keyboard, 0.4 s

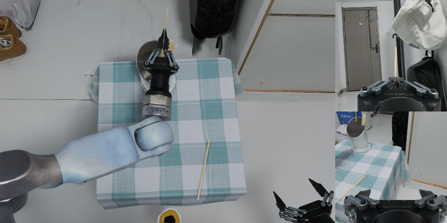R 331 957 142, -27 59 76, 94 1 33, 103. L -9 828 538, 8 -11 99, 99 10 -7, 3. Camera 1129, 0 94 35, 100 0 0

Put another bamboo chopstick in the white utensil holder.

L> a11 r12 w13 i4 e1 x3
